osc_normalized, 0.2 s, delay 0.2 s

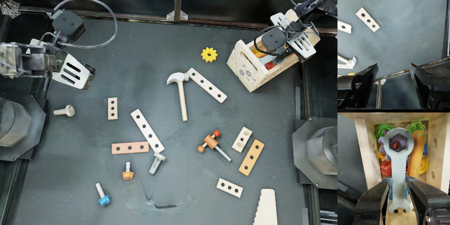R 280 -307 62, -13 18 -98, 81 58 -1, 20. L 138 227 167, 42 -15 -89, 43 90 5, 60. Camera -122 -21 711, 29 3 -96, 9 -100 0

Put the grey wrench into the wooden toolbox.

[-0.005, 0.000, 0.001, 0.000, 0.000, 0.000, -0.07, 0.000, 0.000, 0.000, 0.000, 0.000, 0.000, -1.00]
